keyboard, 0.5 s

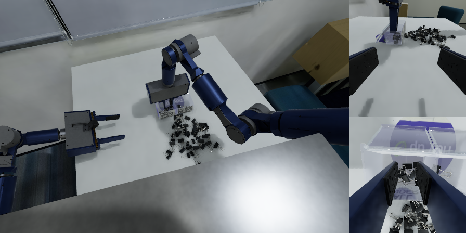R -35 606 436, -6 98 17, 94 0 34, 25. L -219 570 302, 87 35 34, 36 0 -93, 86. Base. Head -14 58. Camera 655, 0 85 52, 100 0 0

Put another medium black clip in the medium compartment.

R> d3 r11 l1 x1
